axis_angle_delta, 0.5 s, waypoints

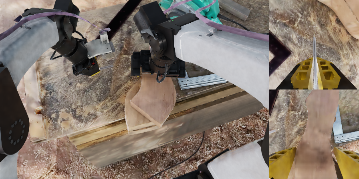R 327 -198 98, 31 -11 -94, -33 -94 0, 94. L 422 -30 58, 1 -41 -91, -100 1 -1, 6. Camera 29 -23 595, 45 -17 -87, -32 -95 1

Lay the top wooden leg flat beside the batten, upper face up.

right position: 0.0 0.0 0.0; gripper: 9.4
left position: -0.1 -0.1 0.1; rotation: -0.67 0.61 -0.42 0.7; gripper: 0.0
